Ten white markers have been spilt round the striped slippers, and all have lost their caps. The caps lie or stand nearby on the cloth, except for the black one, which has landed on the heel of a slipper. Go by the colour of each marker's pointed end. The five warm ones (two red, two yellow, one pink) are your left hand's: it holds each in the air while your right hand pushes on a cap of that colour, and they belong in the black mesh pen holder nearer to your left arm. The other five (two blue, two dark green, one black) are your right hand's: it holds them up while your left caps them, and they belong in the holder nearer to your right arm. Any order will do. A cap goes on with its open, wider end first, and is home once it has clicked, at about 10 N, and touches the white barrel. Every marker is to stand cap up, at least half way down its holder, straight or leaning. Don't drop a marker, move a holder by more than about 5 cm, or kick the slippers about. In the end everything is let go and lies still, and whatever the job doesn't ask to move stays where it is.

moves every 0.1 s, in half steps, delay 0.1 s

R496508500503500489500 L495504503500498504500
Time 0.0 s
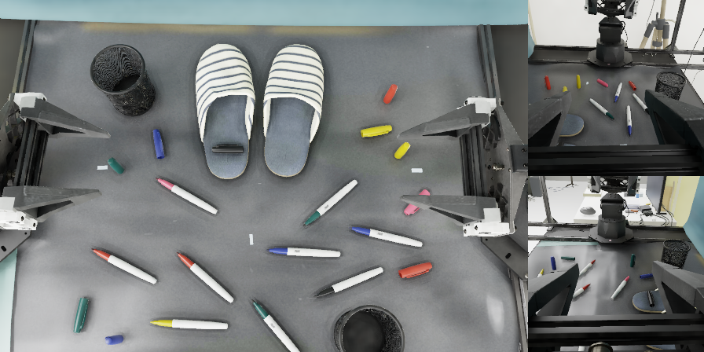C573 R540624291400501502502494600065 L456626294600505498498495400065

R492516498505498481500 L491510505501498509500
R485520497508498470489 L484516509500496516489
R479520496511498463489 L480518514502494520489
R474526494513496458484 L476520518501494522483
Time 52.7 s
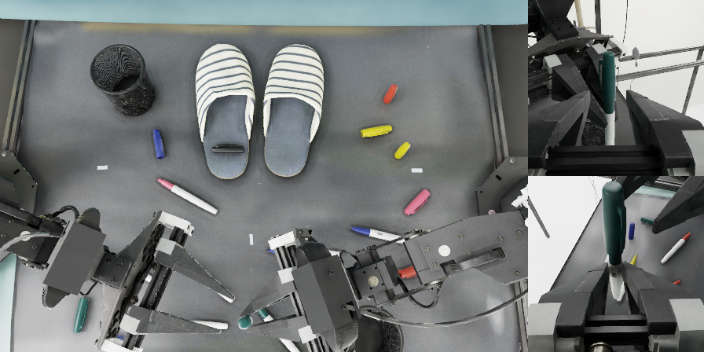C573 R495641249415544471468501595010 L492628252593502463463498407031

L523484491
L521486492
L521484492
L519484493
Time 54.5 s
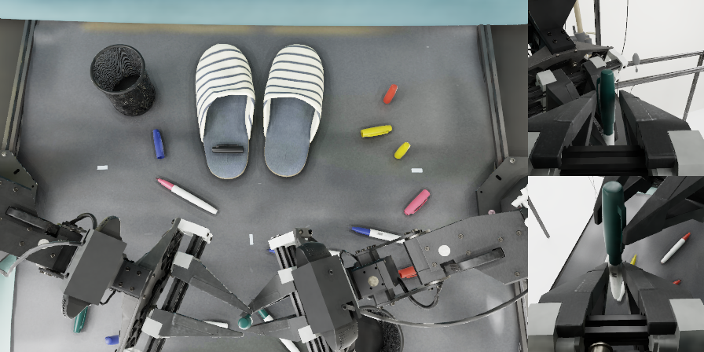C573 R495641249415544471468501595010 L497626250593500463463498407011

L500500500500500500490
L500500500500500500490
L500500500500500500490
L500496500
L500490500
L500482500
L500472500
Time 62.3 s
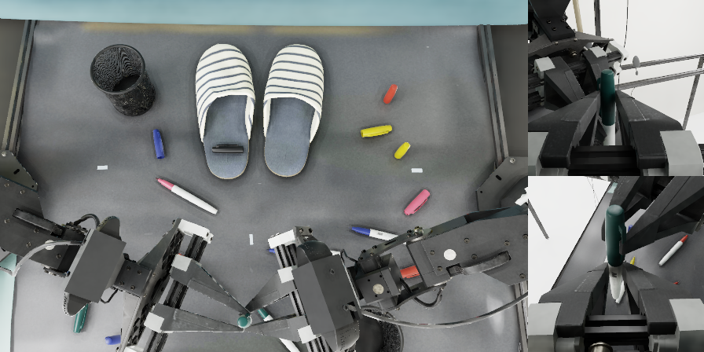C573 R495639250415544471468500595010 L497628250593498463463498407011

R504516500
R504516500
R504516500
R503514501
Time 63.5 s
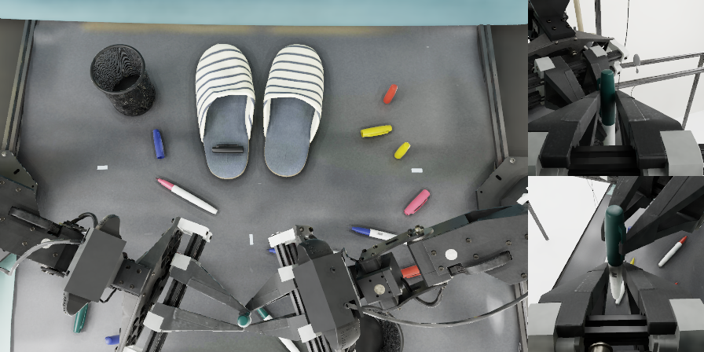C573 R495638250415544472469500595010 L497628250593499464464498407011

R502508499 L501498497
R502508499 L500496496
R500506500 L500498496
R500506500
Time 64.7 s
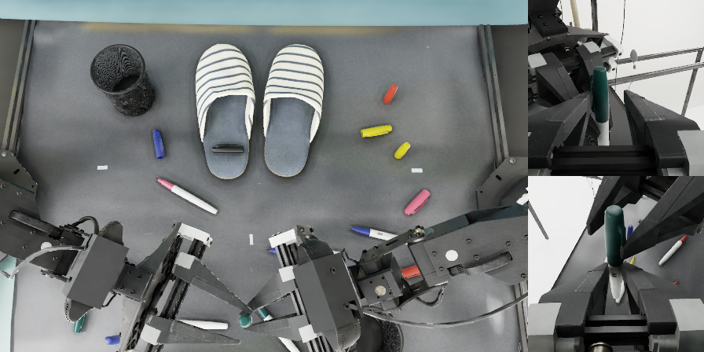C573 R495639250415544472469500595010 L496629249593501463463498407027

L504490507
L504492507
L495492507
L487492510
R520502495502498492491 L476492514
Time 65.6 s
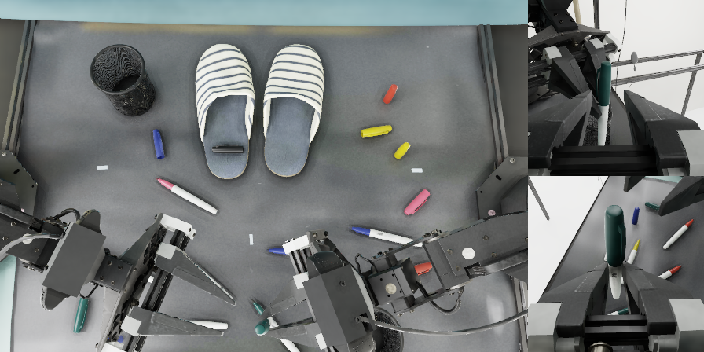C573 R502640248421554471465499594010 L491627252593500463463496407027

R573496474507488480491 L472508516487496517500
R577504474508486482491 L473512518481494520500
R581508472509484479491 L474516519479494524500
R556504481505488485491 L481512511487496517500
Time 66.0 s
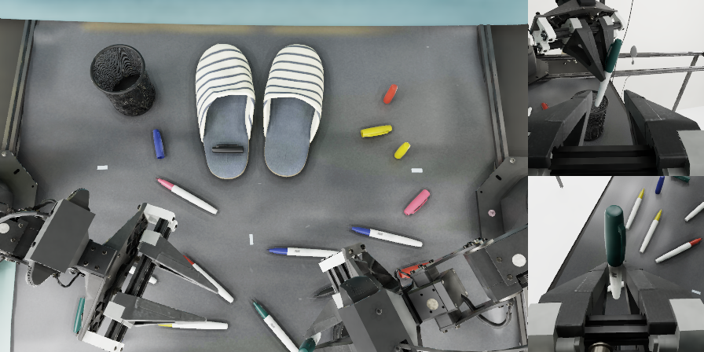C573 R517641242433566467457501590010 L486627255594507466468481407027

R550520487508490486491 L483514514487496517505
R553538488509490483491 L482518517484494521505
R561550486511488480491 L480520521481492523500
R548564491511490482491 L480522525479490524500
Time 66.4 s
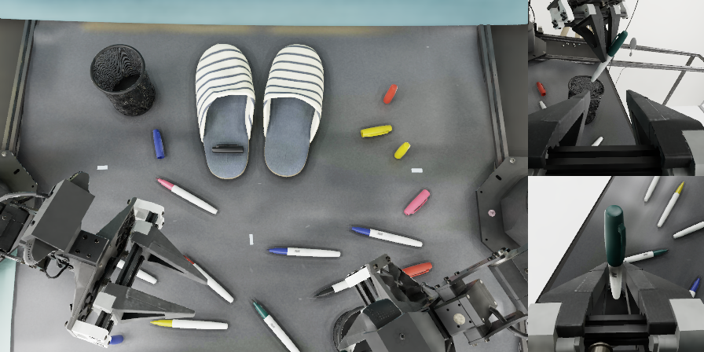C573 R525645240441573466452501588010 L484629257594512468472471408031

R534574499510494485491 L482522524479490524500
R525584507510498485491 L482524524481490523500
R513562506507498489491 L487520517488494516500
R510560506503500494491 L487518517487492517500
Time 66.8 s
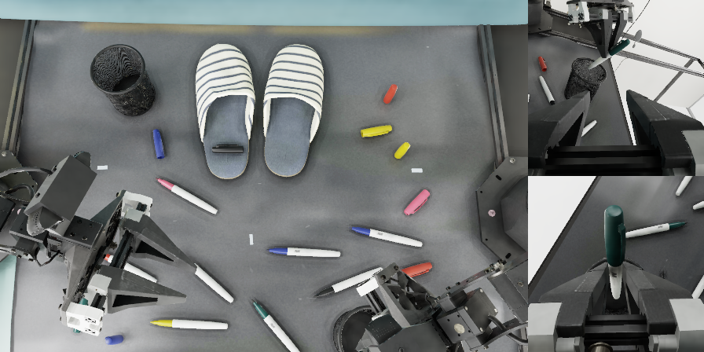C573 R531656240449580469449501586010 L481631261593520471482456412031

R507562505 L488520519485492518500
R507562505 L488522519485492518500
R506554503 L489522518488494516500
R506540503 L493518511493496511500
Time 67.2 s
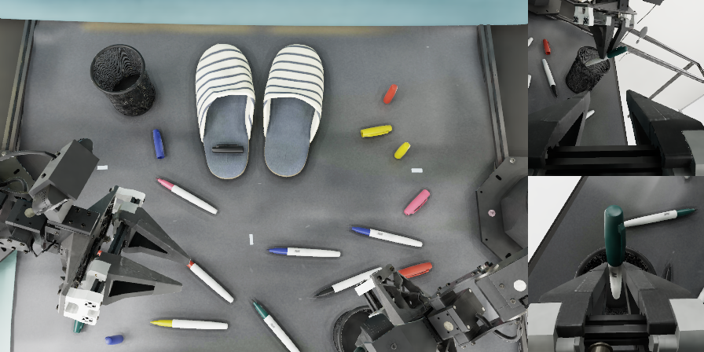C573 R532665240450581469449501586010 L479633263593526473490447416031

R506534503 L493518511494496510500
R504530502 L493518511493494511500
R504530502 L491518512493494511500
R505528501 L493516511493494511500
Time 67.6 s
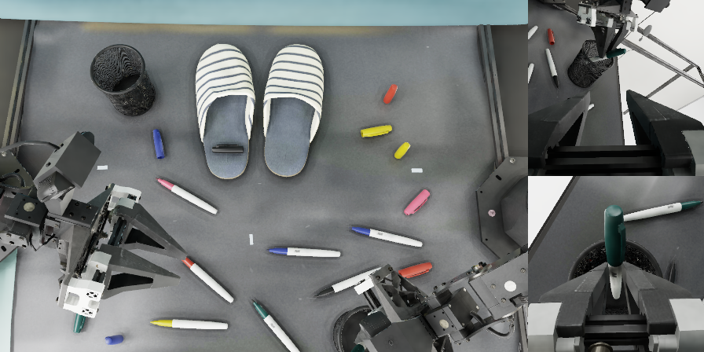C573 R533670241449580469449501586010 L478634265592529474495441419031

R504526502 L493518511494496510500
R504524502 L493518511494496510500
R504524502 L494516513496496509500
R504522502 L495514507498498508500
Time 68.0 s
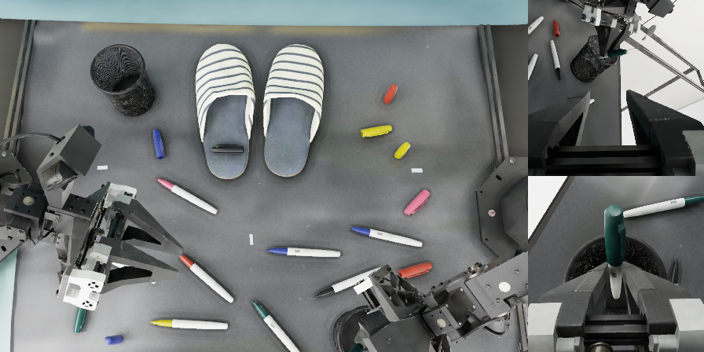C573 R534673241449580469449501586010 L477635267591532475501437422031

R505516504 L496514505499498505500
R504512502 L498512504
R501508502 L499512503
R501508502 L500508500
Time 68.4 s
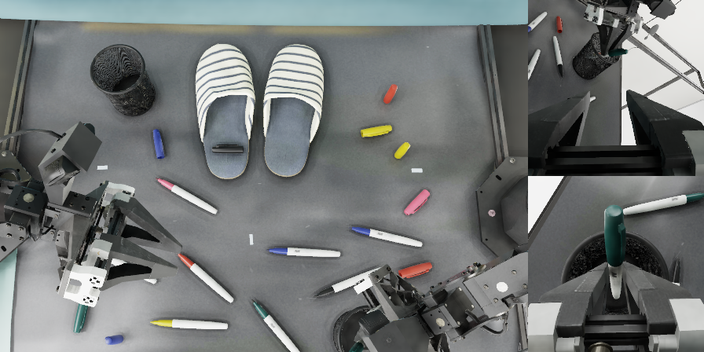C573 R534674241449580469449501586010 L477636267591533476503436423031

R502510503 L500508500
R501506502 L498508501
R501504502 L500508500
L500508500
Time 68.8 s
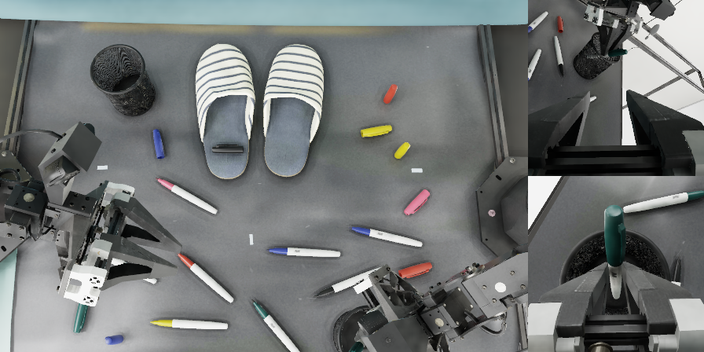C573 R534675241450581469449501586010 L477636268591533476503436423031

L500504500
hold
hold
hold
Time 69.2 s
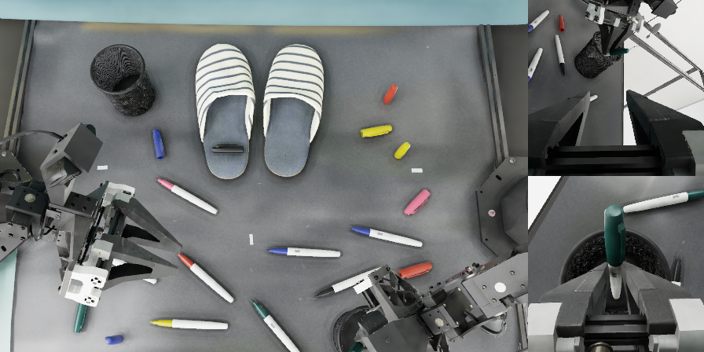C573 R534675241450581469449501586010 L477637268591534476503436423031

R501502502500500500514
R500500500500500500512
R498498501500500500509
hold
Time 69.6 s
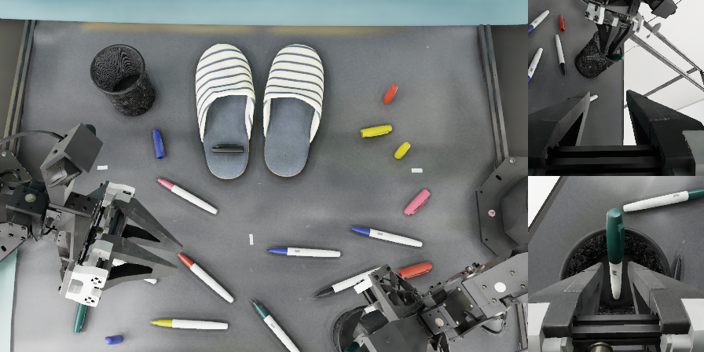C573 R534676241450581469449501586021 L477637268591534476503436423031

hold
hold
R504492502 L497504506494496506500
R506482503 L495508512486492512500
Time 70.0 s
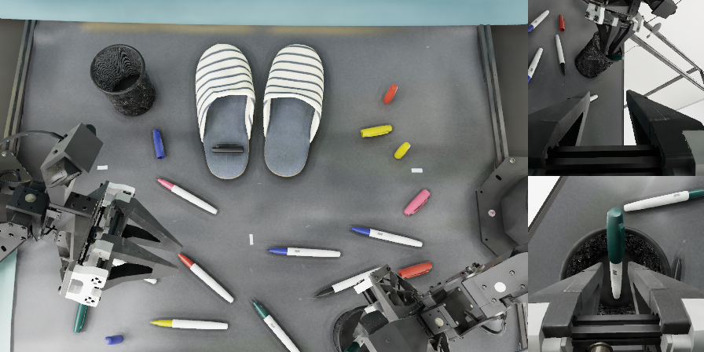C573 R535676241451582470449501586021 L477637268591535476504436423031

R513466506 L491514521479486519500
R517454509 L487512526474480522500
R519446512501496502500 L486514531468480521500
R513464511 L490508522477486513500
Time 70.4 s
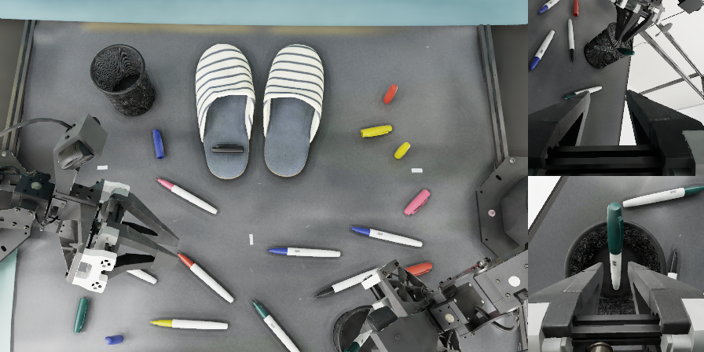C573 R537671243451582470448501586021 L475640271588542478517428432031

R505478504 L494504510488494507500
R497486499 L497498502
R495488499
R493488500 L498496501
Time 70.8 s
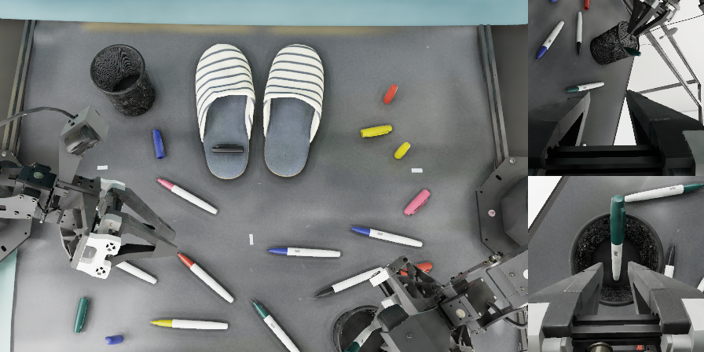C573 R539669243452583470447500585021 L474642273587545478523425438031

R495488499 L500494500
R496492500 L500496500
R497496499
hold
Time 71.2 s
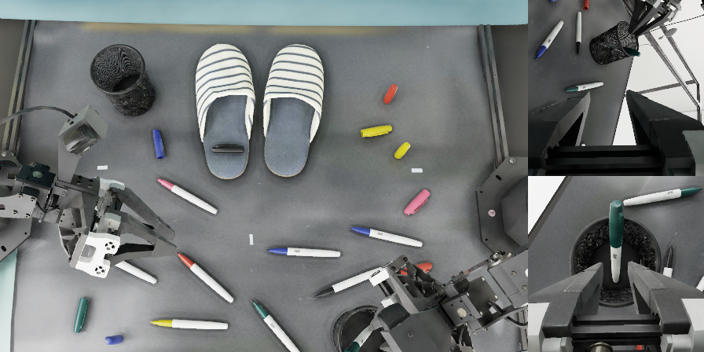C573 R538668243451582469447500585021 L474642273587545478523425438031

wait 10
R503490501 L497502506495494503500
R509484504 L494506510489490509500
R515470510506496499500 L489514520480482518500
R519464512510494497500 L486524527476478523500
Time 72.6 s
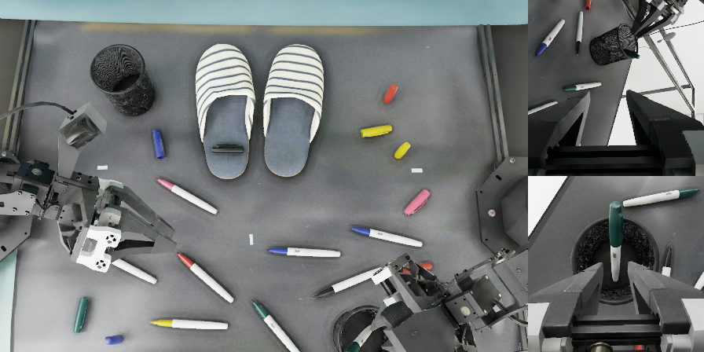C573 R539666244451582469447500585021 L474642274586546479528421445031

R525462523513490495505 L483526531479476524500
R530464531517488493505 L481526532482478524500
R531474542518490492507 L481528534482478524500
R531486549517492490500 L483526535478476522500
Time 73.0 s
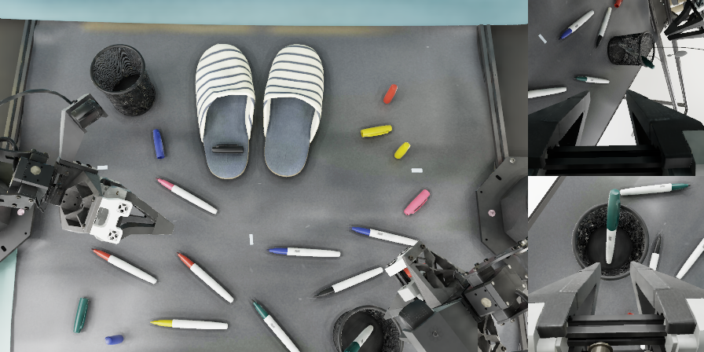C573 R543659248455585473442495581026 L471647280581556483548420465031

R531498554517494490506 L483530535474474522500
R529504557516496488500 L484530532471474521500
R530512556516498488500 L481532532472472523500
R531520558515498487500 L481536532472472523500
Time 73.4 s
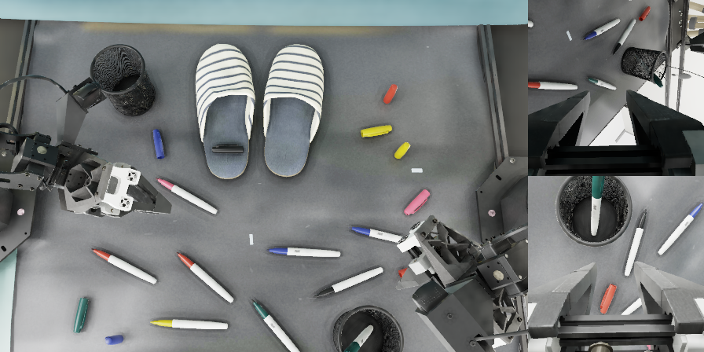C573 R547657257460589480438490578033 L468650286576563487562423486031

R533526557514498485500 L480540530472472523500
R533530557516500484500 L480542530470470524500
R535532556515500482500 L478546529471470526500
R535534556515500482500 L478546526471472526500
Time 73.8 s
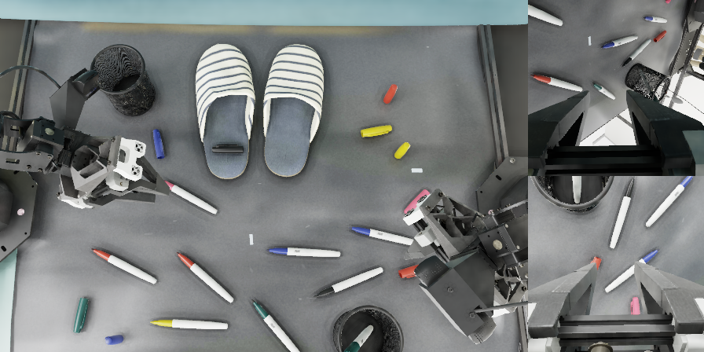C573 R552658267465593487436487576033 L466655292570570488571430511031

R533534557512502481500 L478548526471470526500
R532536555511502480500 L479546528470468524500
R531538554510502481500 L480548525472470523500
R533540553509504479500 L480548525472468523500
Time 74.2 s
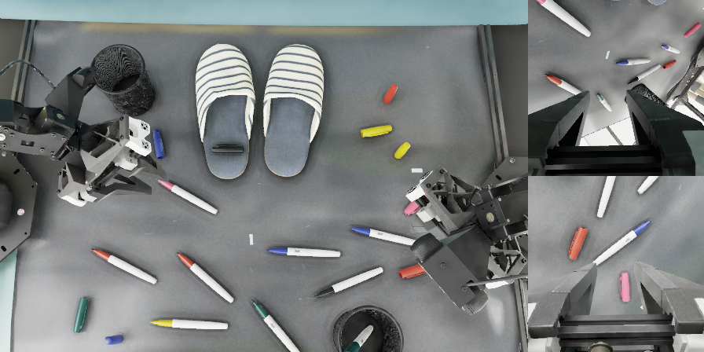C573 R556662276472596494435486575033 L464661297563577488575444535031

R532542551507504480500 L481550523473468525500
R533546550506504478500 L481550520473468525500
R534550547505504476500 L484550516473468525500
R533552545505506476500 L487548517474468522500
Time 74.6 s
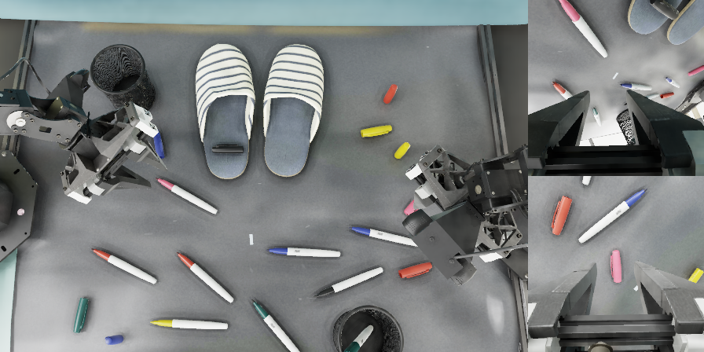C573 R560667287480598499435488575033 L461670302554583487571463560031

R531556542502504476500 L489546513474468522500
R530554536503502477500 L493542511477470520500
R524544525501502481500 L495530507483478514500
R522540518500500484500 L497526502485482513500
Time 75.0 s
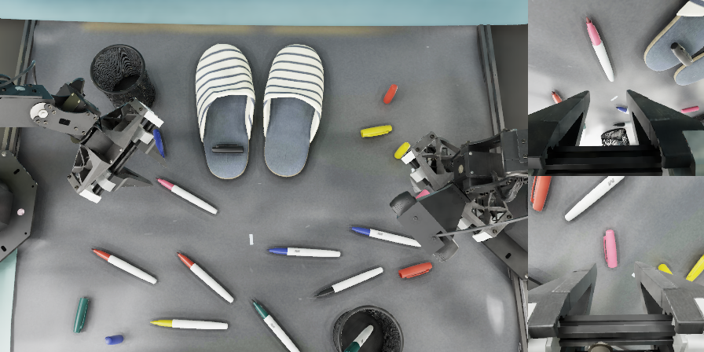C573 R562674293489599501436492576033 L460676305547587485563479575031

R521540513500498484500 L498526501485482513500
R520538511498498485500 L497524499485484513500
R518534508498498485500 L496520498486486512500
R517526506497500488500 L496514498489490509500
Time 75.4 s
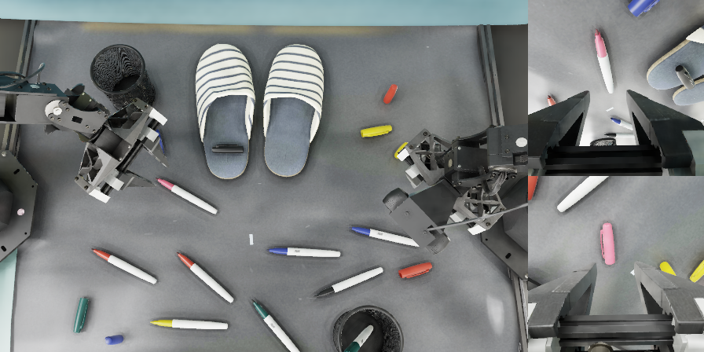C573 R563677296493600501434495575033 L460679306543589483557488581031

R519528501497498488500 L498514497491492508500
R518528499497496488500 L498514497491490508500
R518530499497494488500 L497516495490490510500
R518530499499496487500 L497516495490490510500
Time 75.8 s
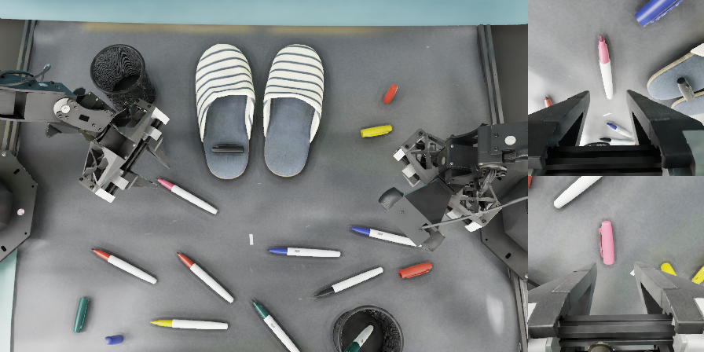C573 R563680296496600500432497574033 L460681306540590481553494584031

R517526497498498489500 L498510497492494507500
R517520497499498491500 L498506497493496504500
R517516497499500491500 L496504498
R517514497499500491500 L497502495
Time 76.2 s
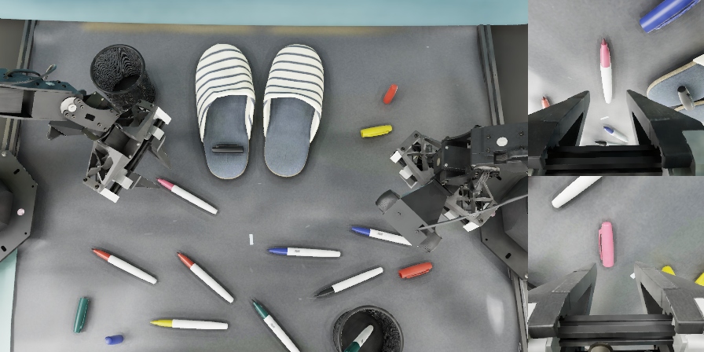C573 R563681297497600500432498573033 L460683306539590480550498586031

R517514497498500492500 L497502495
R519514496498498492500 L497502495
R512510497499500494500 L497504495
R508506498 L498502497
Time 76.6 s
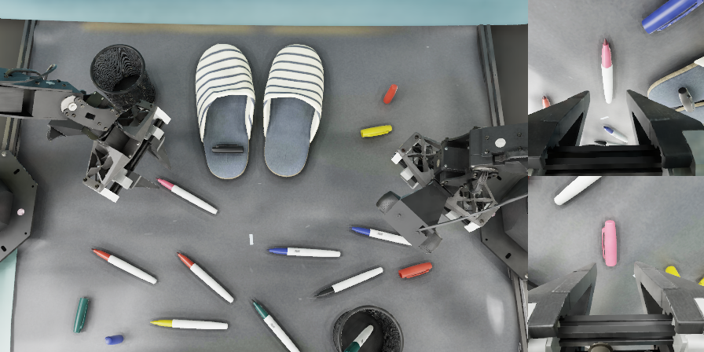C573 R565682296499600500431500572033 L460683306538590479550499587031

R504504500
hold
hold
hold
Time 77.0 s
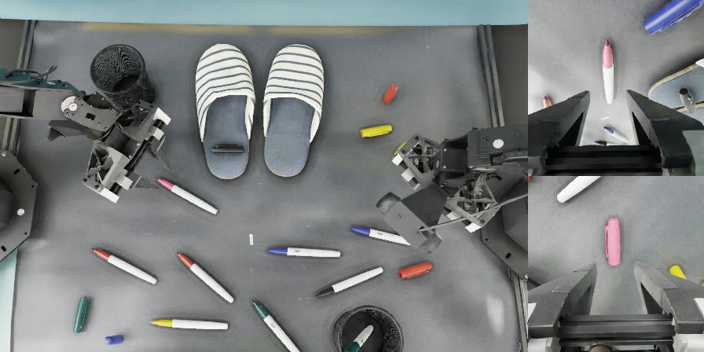C573 R566683296501600500431501572033 L460683306538590479550500587031

hold
R501520497 L508520493
R500538496 L516536488
R498536497500502500500 L515536487
R498532497 L515532487
R501530497500502500500 L515528489
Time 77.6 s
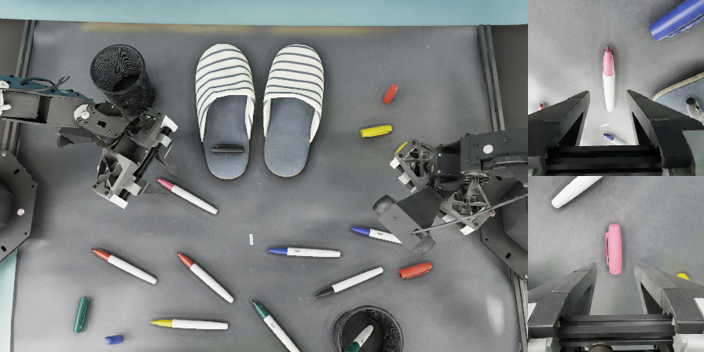C573 R566688296502600500432501574033 L462688304538590478549500587031

R501528497 L513526490501500502500
R501524497498502501500 L512520493
R498520497 L510516494
R499512498 L509510495
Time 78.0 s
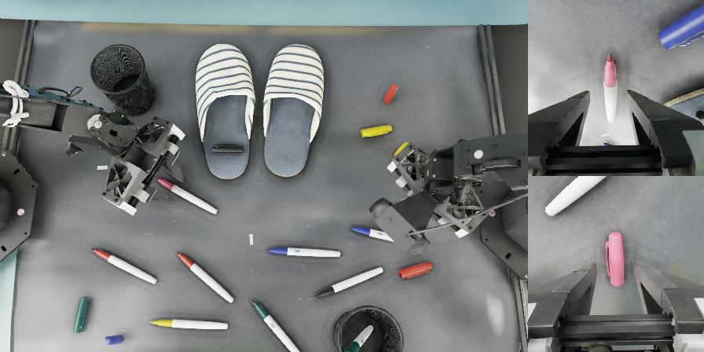C573 R566693296502600499433502575033 L464692303537590478549501587031

R497512499 L509510495
R497512499 L510510494
R497516499 L513510495
R497512499 L510508497
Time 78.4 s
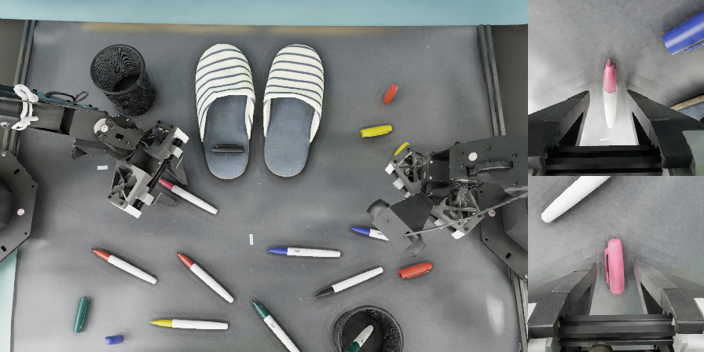C573 R565696296502600499434502575033 L465695302537590478549501587031

R497506499 L507504496
L503502498
hold
hold
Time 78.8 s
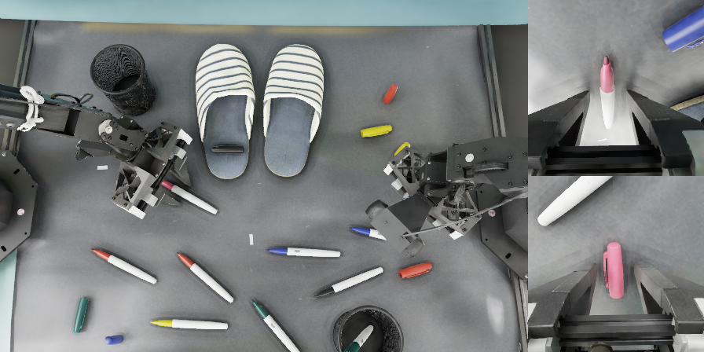C573 R565696296502600499434502575033 L466695302537590478549501587031

hold
R500502500501498502467 L499502498503502501469
R500502500501500502467 L498502497503502501469
R503502498500500500481 L498502497501500502482
R503500498499500498490 L496498500500500500491
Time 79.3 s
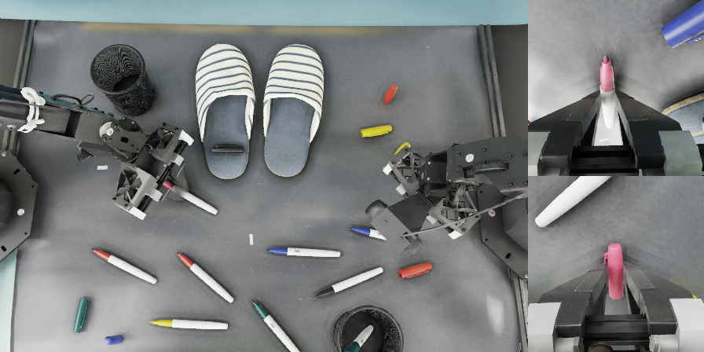C573 R565696296501600499434501575011 L467695302537590479550500587010

R503500498499500498490 L496498500500500500491
R503500498499500498490 L496498500500498500491
R502490499 L497490499497500499491
R502480499 L496484498493502500491
R496462498501502506490 L497472499497510495491
